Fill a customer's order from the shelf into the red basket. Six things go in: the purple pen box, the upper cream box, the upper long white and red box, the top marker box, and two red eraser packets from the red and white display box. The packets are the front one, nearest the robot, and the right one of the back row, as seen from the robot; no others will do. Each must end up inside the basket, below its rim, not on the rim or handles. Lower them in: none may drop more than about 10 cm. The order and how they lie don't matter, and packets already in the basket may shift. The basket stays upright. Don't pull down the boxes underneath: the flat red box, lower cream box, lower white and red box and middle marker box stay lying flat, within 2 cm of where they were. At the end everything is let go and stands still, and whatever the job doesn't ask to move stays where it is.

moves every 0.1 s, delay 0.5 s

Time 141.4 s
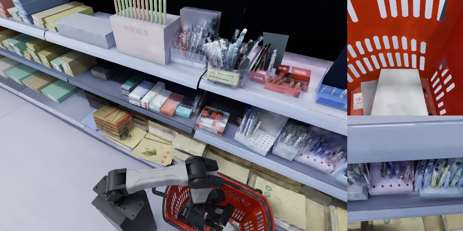C547 R623618309542565564584498446073 L554761313562566457441503420060

L489513497500499504490
L493508498
L498503500
L503499501
L504498501
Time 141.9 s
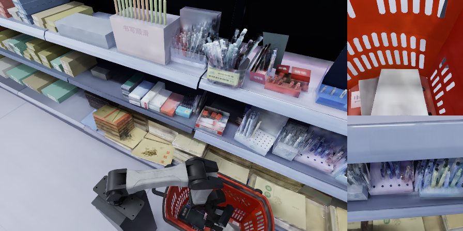C547 R623618309542565564584498446073 L553763313561567457441502419060

L502498501
hold
hold
L500499500500500500515
L500499500500500500515
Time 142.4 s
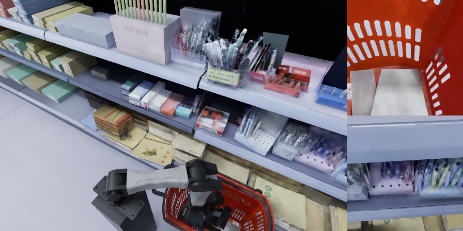C547 R623618309542565564584498446073 L551766312559569458442500419060

L500499500500500500512
hold
hold
hold
hold
